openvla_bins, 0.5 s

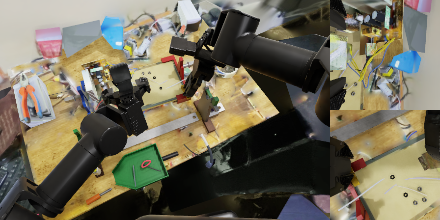R 79 -68 858, -31 49 82, 13 -83 54, 0. L -146 -93 840, -26 -44 86, 94 -33 12, 82. Camera 823, 0 -41 -91

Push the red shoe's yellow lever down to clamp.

129 120 108 128 129 128 0 121 145 92 112 146 168 221
